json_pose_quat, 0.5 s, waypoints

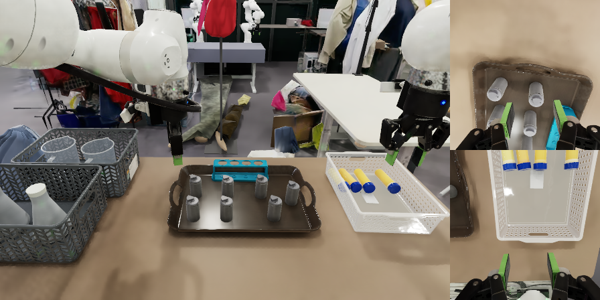R 498 -400 208, -1 1 -100, -1 -100 -1, 54. L 596 131 152, 0 0 -100, 97 24 0, 54. Camera -17 0 532, 86 0 -51, 1 -100 0
{"right": {"position": [0.498, -0.400, 0.208], "rotation": [0.004, -1.000, 0.004, 0.004], "gripper": 0.054}, "left": {"position": [0.596, 0.131, 0.152], "rotation": [0.000, -0.616, -0.788, -0.001], "gripper": 0.054}}

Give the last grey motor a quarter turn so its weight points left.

{"done": true}
